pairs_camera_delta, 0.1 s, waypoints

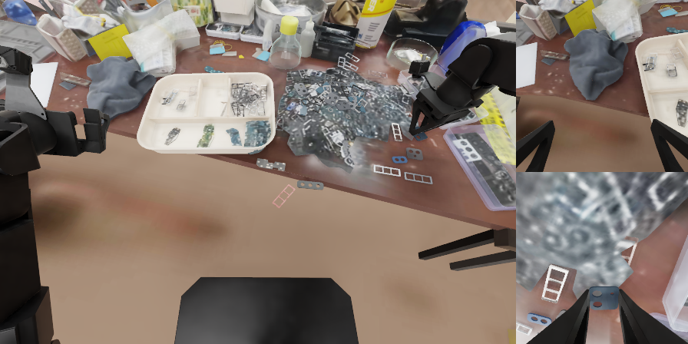R 358 -96 507, -6 51 86, 94 -27 22, 29. L -321 -96 400, -9 -45 89, 99 7 14, 99. Base. Camera 408, 0 -50 -87

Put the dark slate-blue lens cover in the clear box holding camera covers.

R: position x=+2 y=-17 z=-25 rotation rx=-0.2 ry=+0.4 rz=+0.0 grip=-2 | L: position x=+0 y=+0 z=+0 rotation rx=-0.1 ry=+0.0 rz=+0.0 | base forward=+0 left=+0 turn_left=+0.0
